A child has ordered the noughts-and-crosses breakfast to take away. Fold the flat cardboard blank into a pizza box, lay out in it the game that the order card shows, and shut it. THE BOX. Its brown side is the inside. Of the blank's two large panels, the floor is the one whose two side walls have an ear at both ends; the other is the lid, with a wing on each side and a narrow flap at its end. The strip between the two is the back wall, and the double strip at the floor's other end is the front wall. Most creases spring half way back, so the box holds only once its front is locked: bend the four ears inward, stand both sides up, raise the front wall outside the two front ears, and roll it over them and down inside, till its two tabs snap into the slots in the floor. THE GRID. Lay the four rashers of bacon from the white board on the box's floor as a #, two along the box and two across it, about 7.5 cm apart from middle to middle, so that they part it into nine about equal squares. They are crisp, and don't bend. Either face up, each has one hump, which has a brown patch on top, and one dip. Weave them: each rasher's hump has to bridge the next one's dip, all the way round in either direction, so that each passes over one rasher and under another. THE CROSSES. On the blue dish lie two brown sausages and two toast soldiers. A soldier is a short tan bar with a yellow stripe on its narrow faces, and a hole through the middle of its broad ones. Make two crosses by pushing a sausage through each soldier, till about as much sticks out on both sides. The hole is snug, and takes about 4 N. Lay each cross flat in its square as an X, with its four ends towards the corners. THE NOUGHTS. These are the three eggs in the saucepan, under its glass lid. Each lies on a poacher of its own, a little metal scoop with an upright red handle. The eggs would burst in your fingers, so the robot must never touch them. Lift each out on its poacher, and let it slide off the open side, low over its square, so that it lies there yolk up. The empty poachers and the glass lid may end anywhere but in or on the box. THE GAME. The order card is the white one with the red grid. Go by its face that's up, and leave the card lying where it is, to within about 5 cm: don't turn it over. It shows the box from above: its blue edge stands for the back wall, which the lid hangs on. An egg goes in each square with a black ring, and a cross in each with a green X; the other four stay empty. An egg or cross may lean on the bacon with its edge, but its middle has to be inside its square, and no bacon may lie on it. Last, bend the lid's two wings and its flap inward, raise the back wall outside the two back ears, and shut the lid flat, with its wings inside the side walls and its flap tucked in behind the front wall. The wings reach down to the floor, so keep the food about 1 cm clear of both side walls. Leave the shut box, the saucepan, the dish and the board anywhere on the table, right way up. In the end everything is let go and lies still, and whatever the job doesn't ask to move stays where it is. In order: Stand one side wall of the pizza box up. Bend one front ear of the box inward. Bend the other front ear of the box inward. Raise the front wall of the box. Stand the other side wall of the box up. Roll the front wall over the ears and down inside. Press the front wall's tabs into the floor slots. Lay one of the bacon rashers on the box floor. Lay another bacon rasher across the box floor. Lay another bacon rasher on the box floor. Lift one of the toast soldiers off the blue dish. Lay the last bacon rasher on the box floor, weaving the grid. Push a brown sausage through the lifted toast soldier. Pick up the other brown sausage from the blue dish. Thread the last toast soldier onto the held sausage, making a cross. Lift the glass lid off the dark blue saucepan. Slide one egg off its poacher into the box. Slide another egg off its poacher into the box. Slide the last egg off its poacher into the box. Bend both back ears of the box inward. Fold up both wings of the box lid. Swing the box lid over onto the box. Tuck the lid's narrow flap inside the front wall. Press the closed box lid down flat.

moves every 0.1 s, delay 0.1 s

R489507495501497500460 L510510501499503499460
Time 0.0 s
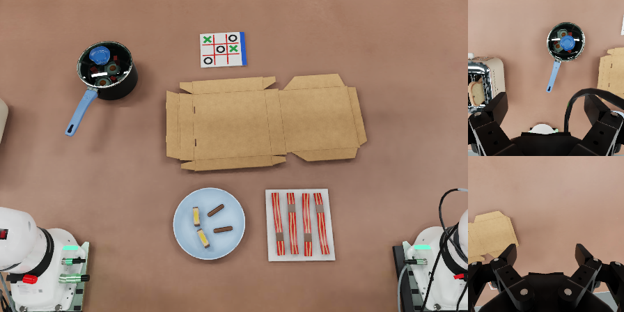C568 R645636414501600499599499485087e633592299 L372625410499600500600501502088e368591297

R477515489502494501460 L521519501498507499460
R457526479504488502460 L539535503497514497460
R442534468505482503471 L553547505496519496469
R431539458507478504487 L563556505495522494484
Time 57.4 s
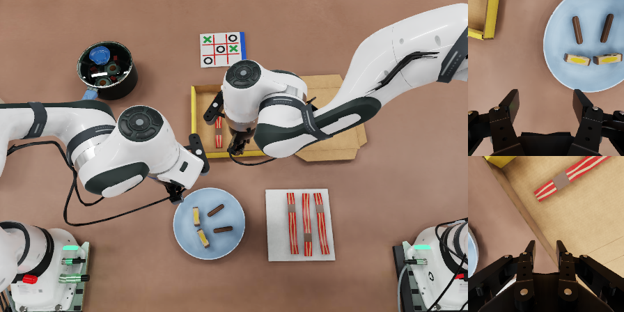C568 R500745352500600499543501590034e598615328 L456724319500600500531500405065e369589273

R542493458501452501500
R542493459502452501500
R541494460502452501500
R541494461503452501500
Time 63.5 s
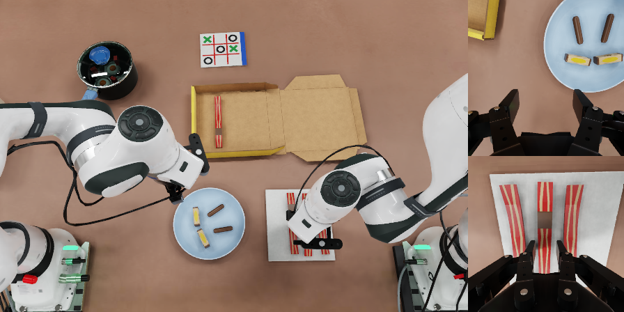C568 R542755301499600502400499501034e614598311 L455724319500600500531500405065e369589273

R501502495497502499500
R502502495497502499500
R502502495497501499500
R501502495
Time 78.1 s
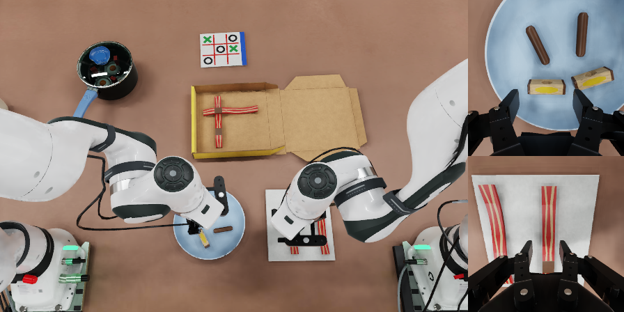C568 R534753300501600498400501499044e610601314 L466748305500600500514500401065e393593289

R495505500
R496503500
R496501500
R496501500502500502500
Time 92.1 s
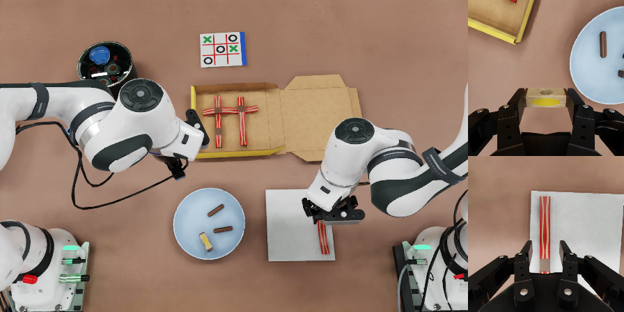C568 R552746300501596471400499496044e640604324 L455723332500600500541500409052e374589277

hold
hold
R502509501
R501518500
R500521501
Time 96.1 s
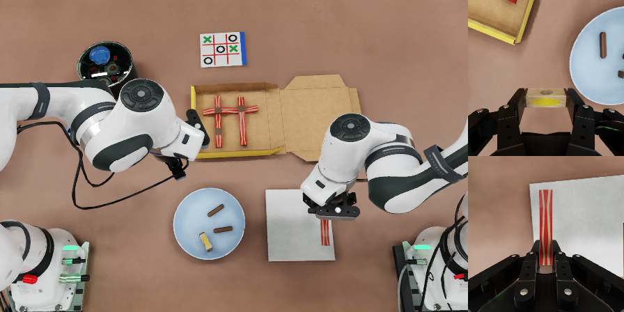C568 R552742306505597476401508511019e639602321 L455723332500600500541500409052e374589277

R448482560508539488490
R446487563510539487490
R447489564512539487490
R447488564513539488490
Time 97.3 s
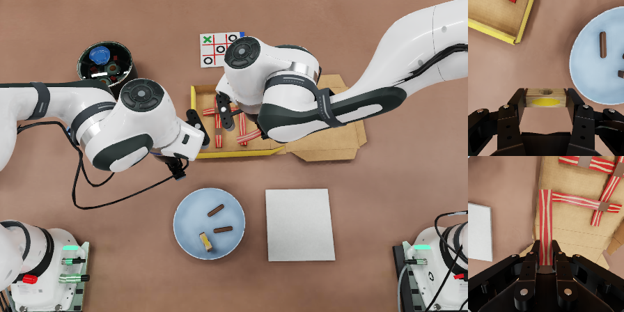C568 R512727362518598505481498598019e603609322 L455723332500600500541500409052e374589277

R479552531497512496490
R491549517495505496490
R499541508495503496490
R504531503496502496490
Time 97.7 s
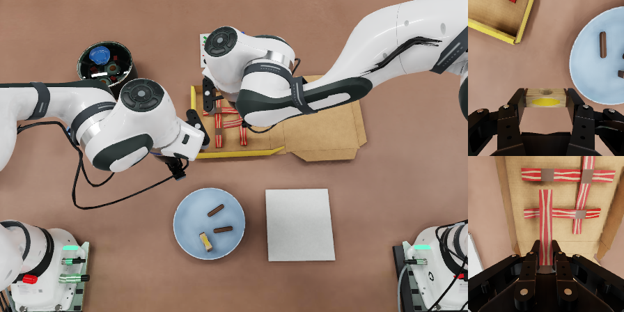C568 R504734371519598504494497600019e595618329 L455723332500600500541500409052e374589277

R506524502497501495490
R507522501497500495490
R507523500497500495490
R505523500497500497490
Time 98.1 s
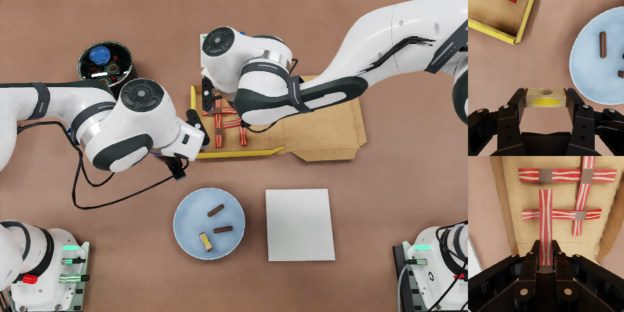C568 R504735372520598504495497600019e594621331 L455723332500600500541500409052e374589277

R503521500497500498490
R501514500
R500506500
hold
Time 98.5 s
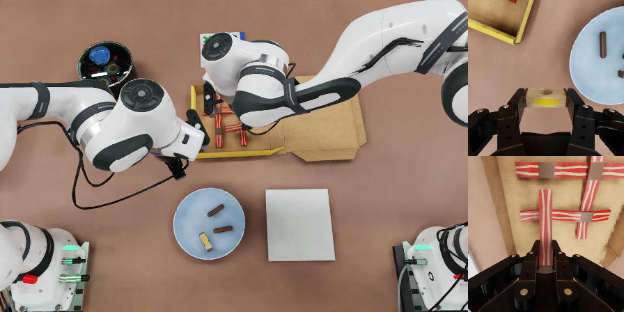C568 R506742372523597501496500600019e593624333 L455723332500600500541500409052e374589277

R500495499
R500494499
R501495499
R503496499
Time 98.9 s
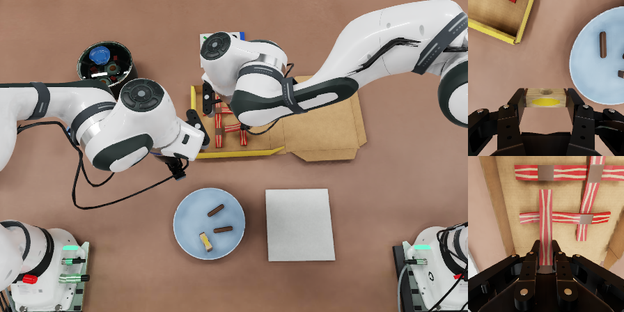C568 R505742372522597501496500600019e592625333 L455723332500600500541500409052e374589277

R503497499
R503497499
R503497499
R503498499
R503499498
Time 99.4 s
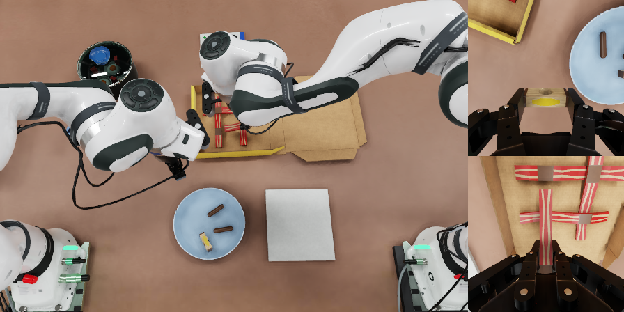C568 R505741372523597501496500600019e592625333 L455723332500600500541500409052e374589277

R503500498
R503501498
R502501499
hold
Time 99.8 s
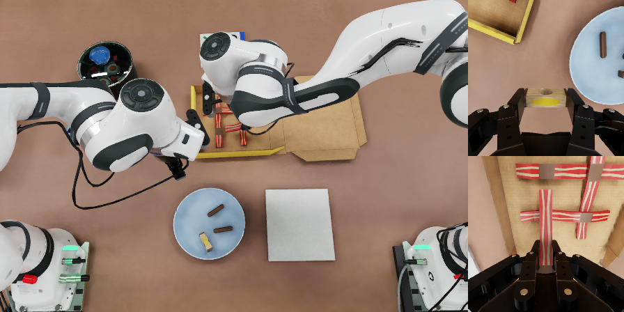C568 R505741372523597501495500600019e592624333 L455723332500600500541500409052e374589277

hold
hold
hold
hold
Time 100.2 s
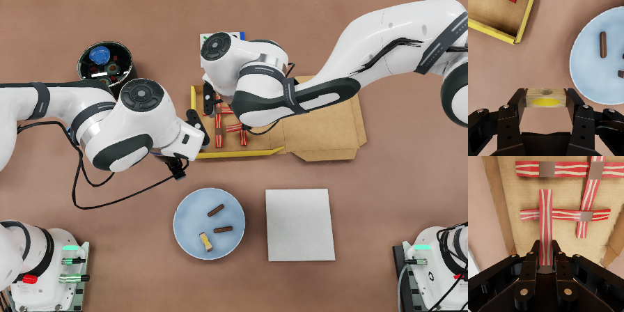C568 R506741372523597501495500600019e593624333 L455723332500600500541500409052e374589277

R498500499
R498500499
hold
hold
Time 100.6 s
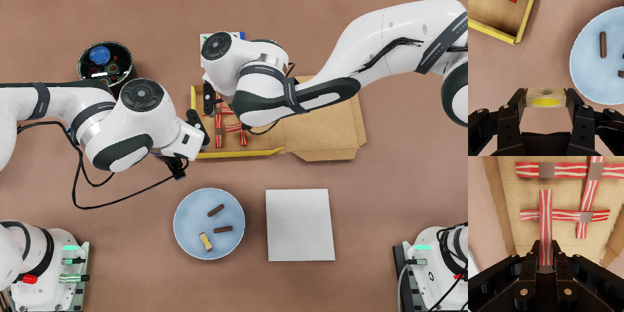C568 R506741372523597501495500600019e593624333 L455723332500600500541500409052e374589277

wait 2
R500509500 L490500509500497500490
R499518500 L481500518500493500490
R499522500 L465500533500487500490
R499523501 L451501545500482500490
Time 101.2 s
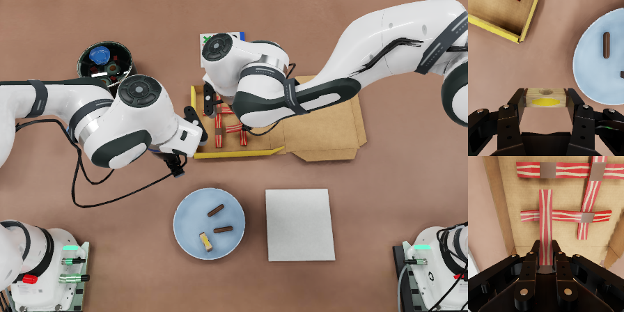C568 R506742371522597501495500600019e593624333 L453723335500600499546499411052e373589278

R497522502 L441501551501479500490
R496519503 L437501552502478500490
R496516504 L446500541502481500490
R496514505 L456498531502484500490
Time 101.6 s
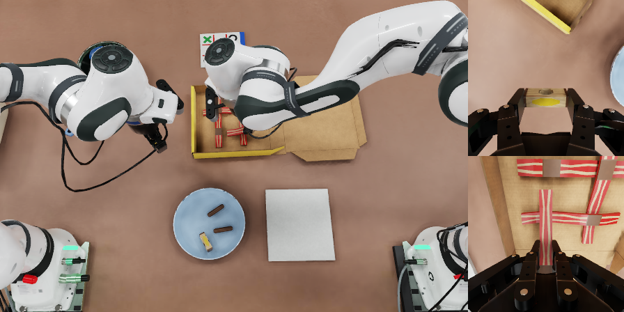C568 R506746370522598500495501600019e593625334 L439724350500600498562498421052e372589280

R496511505 L473498516502490500490
R496510505 L485498505502495500490
R496509505 L493498499502497500490
R495509505 L495498497503498500490
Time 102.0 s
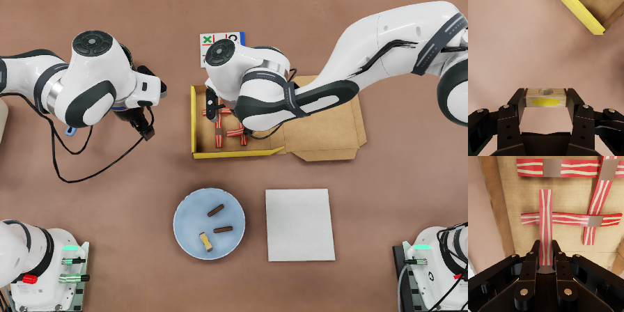C568 R506746370522598499495502600019e592626334 L431724357500600498569498427052e372589281

R496509505 L495498497503498500490
R495509504 L495498497503498500490
R495507503 L495498497
R495503503 L495497498
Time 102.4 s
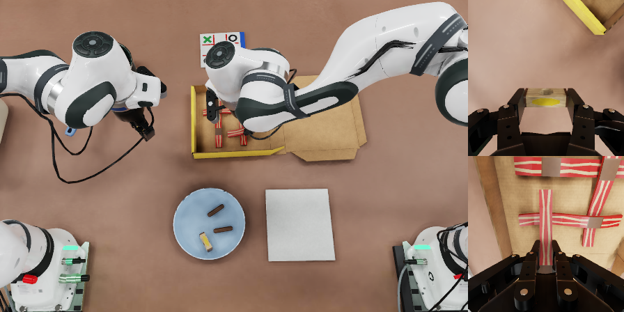C568 R507748371522597501494501600019e592627335 L431724356500600498570499428052e371589281

R495501502 L495496499
R497500501 L496496500
R496501500500501501490 L498497500
R494503500
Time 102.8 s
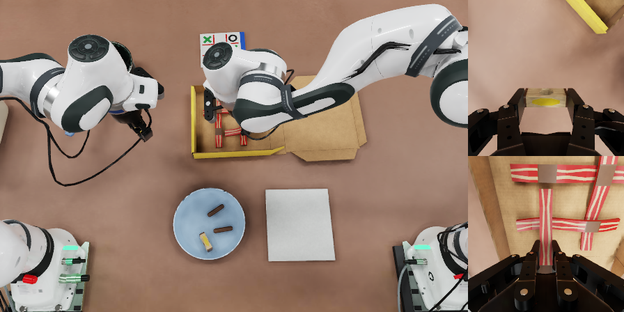C568 R505749372522598501495500600019e591628335 L430724356500600500570500429052e370589278

R492505499500500503490
R489506499499500505490 L502502501
R488508499499500508490 L502502501
R488508499499500510490 L502502501
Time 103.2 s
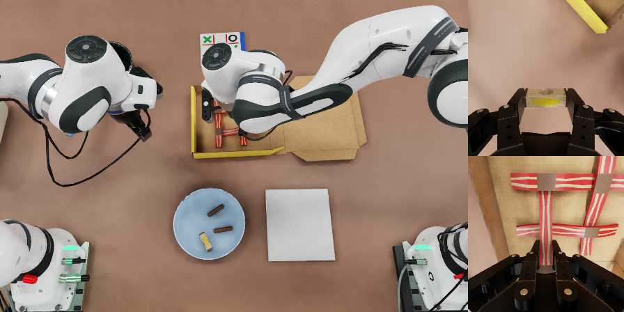C568 R502750372519598501495500600019e591629336 L429723356500600501570500429052e370589277

R489509499499500511490 L502502501
R492509498499500512490 L502502501
R494508496498500513490 L502502501
R495508495498500513490 L502502501
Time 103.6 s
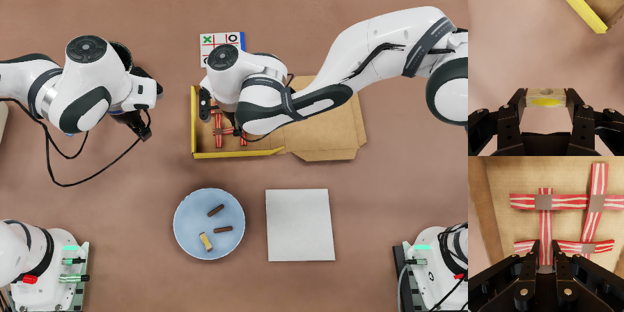C568 R496753373508600501495499600019e591630337 L429723356500600501570500429052e370589277

R494507493498500514490 L502502501
R494506492498500514490 L502502501
R494505491498500513490 L502502501
R494504491497500512490 L502502501
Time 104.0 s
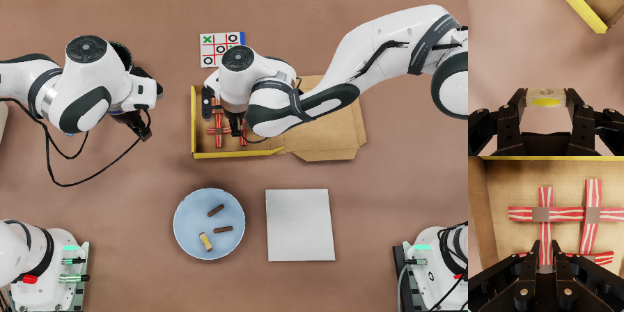C568 R492755373495600501496498600019e594630339 L429723356500600501570500429052e370589277

R497503491497500510490 L502501501
R498502492497500509490 L501500501
R502501492498500509490 L502499502
R504500493498499508490 L502499502
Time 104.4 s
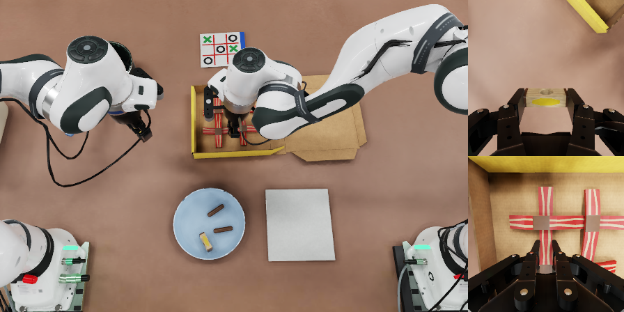C568 R490757373485599501496499600019e596631341 L429724356500600501570500429052e370589278

R506500492498499506490
R507500492498499504490
R507500492498499503490
R507500492
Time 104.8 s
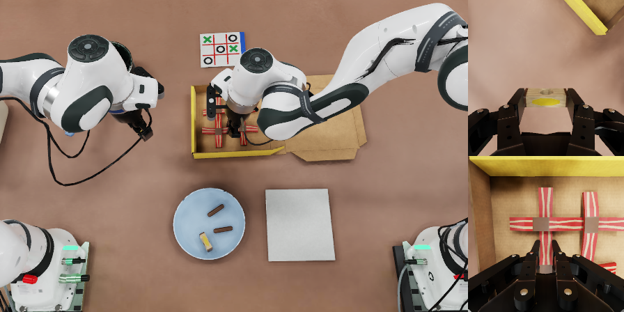C568 R489757373481598501496499600019e598631342 L430724356501600501570500429052e371589278

R507500492
R507500493
R506500495
R504500497
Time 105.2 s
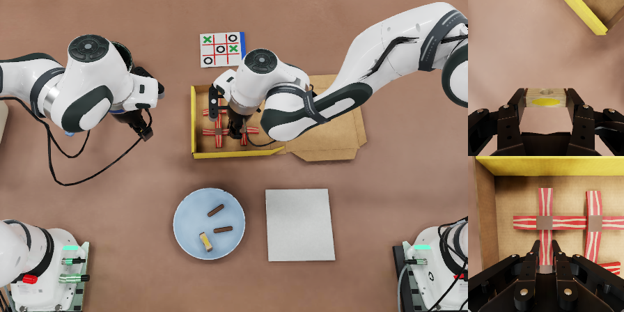C568 R490757372479598499496500600019e600631342 L430724356500600501570500429052e371589279

R503500499
R502500500
hold
hold
R502500500501500499515
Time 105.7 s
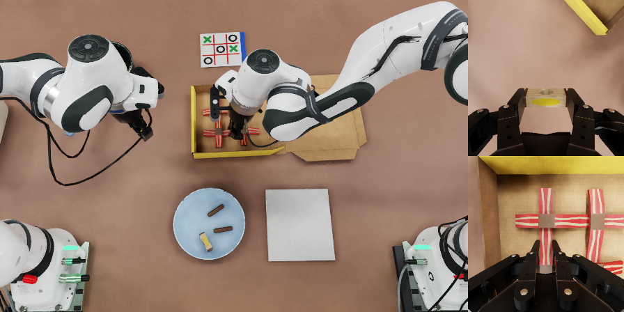C568 R490757371478598498496501600019e601631343 L430724356500600501570500429052e371589279

R502500500501500499515
R502500500501500499515
R501499502501500499507
R499496505
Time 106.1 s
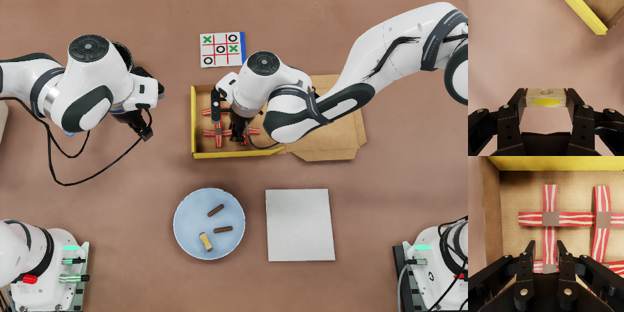C568 R491758370479598498495501600034e601631343 L430724356500600500570500429052e371589279

R497495507
R497494506
R497495506
R498496504
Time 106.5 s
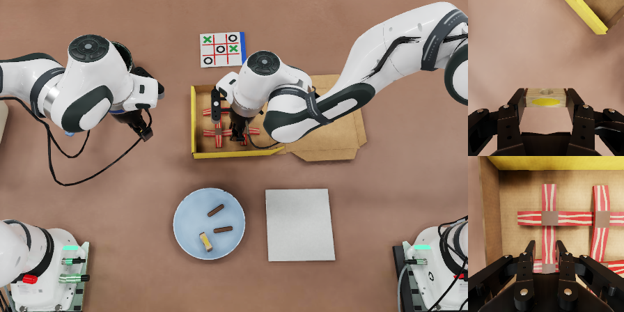C568 R491757370479598498496501600034e601631343 L430724356500600500570500429052e371589279

R499498502
hold
R499495499
R499490499
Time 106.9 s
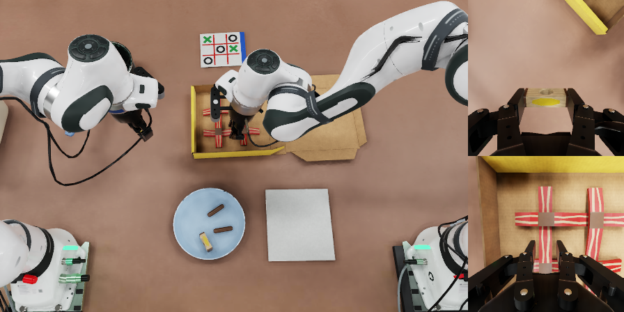C568 R491756371479598499496500600034e601630342 L430724356500600500570500429052e371589279

R500480500
R501472499
R500465487501498496500
R499461476502495492500
